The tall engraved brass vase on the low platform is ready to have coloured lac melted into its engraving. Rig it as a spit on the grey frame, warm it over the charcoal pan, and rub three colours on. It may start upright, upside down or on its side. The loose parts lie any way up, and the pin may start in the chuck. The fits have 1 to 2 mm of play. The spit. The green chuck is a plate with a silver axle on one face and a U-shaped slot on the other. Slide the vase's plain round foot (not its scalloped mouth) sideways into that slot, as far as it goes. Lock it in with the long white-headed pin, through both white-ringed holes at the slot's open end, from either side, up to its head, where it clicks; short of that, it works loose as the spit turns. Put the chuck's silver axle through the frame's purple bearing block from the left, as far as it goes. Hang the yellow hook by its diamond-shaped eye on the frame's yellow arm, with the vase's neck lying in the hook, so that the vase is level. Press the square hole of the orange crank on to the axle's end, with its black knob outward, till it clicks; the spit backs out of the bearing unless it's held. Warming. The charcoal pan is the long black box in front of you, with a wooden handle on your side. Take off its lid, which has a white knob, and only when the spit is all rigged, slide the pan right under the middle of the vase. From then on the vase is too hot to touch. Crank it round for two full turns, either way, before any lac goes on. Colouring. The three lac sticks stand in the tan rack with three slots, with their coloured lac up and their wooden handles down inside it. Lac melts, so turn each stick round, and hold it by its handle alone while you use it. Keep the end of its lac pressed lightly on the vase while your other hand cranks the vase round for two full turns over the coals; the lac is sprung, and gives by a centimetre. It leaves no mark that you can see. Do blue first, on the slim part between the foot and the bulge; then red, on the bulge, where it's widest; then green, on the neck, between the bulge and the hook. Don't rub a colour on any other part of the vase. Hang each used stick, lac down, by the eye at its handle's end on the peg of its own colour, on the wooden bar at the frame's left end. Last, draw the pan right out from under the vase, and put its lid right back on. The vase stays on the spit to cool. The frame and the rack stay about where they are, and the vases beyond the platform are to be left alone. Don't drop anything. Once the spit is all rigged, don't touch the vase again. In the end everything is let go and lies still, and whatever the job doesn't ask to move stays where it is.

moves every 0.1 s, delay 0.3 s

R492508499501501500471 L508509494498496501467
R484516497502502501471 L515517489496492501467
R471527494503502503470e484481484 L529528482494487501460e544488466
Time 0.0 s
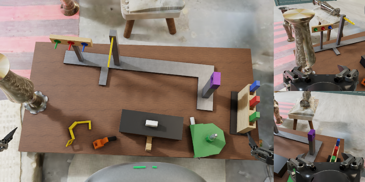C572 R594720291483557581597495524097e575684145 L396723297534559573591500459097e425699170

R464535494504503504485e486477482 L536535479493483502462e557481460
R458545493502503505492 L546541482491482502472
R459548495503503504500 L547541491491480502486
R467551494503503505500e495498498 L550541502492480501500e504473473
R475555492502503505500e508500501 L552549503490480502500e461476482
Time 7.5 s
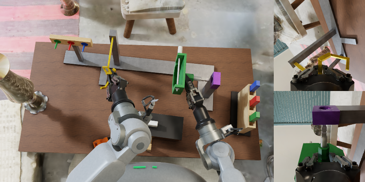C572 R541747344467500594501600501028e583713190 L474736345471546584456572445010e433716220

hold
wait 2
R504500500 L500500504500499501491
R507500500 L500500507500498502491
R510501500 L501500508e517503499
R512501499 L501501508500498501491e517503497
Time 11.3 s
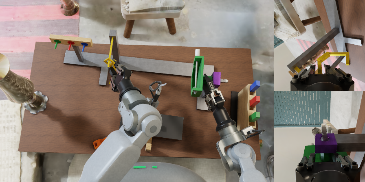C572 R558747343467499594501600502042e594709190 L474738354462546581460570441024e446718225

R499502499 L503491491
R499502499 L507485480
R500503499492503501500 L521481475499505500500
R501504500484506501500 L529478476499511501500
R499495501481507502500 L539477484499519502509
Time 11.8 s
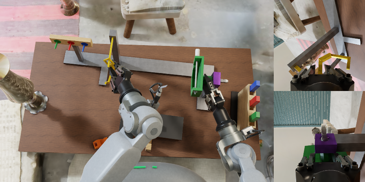C572 R558747343467499594501600502042e594709189 L475737351462545581459570441024e446718223

R499494501478507502500 L545481490498525503509
R499494501477505502500 L549480493498528503512
R499494501478504502500 L549479493498528503508
R500494501478502501500e497509522 L548478495499528504505
R499495501477501501500e498510532 L547480497500529504500e475491534
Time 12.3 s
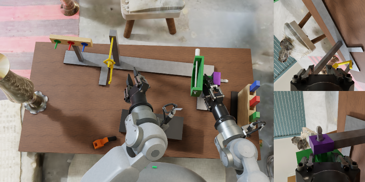C572 R559750342477532592498594466043e593708187 L495729342488549586439565454032e440717221

R500494503483502502500 L545483499501529506500e476488541
R499495503488501502500 L543484501501529509500
R500499500493500501460 L543488504502529510500
R500498501499500500460 L540490509504529511500
R500501500500500500470 L535496509504527512500
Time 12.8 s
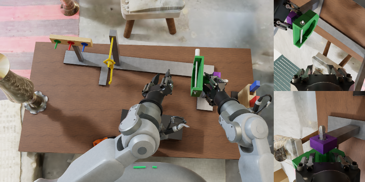C572 R559750342479565573494574433043e593711198 L523722339530554579418557492037e429713235

R500500500500500500472 L531496511505525512500
R500500500500500499472 L521499509504518509500e491473545
R500500500500500499472 L512499508503511506500e489473538
R501499501509500499490 L504500505502505504500
R501498502517500498490 L499499504
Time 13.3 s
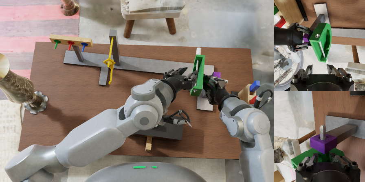C572 R559750342478567571493571430028e593712200 L545719341555558560417540538037e427705257

R501499501521501498490 L498500502e492490510
R501498501523501498490 L498498502e491487512
R501498501523501498490 L497498503
R501499501523501497490 L498498502
R501499500523501497490 L498498502
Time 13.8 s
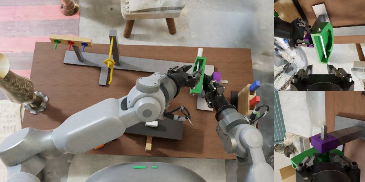C572 R559749343480547586496587451028e591710190 L547719342557560556418536545037e423697267

R501499500523501498490 L498498503e494490508
R501499501519500498490 L498498503e493489510
R501500501515500499490 L497498503
R501500501508501500490 L498498502
L498498502
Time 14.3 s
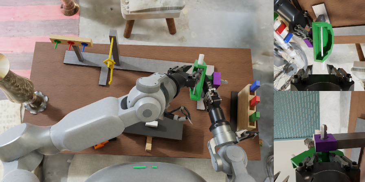C572 R559747343482508598501600492028e586710184 L547719342557560556418535545037e422695269

L498498503
L498498503
L498498503
L498498503
L498498502
L498498502
L499498501
hold
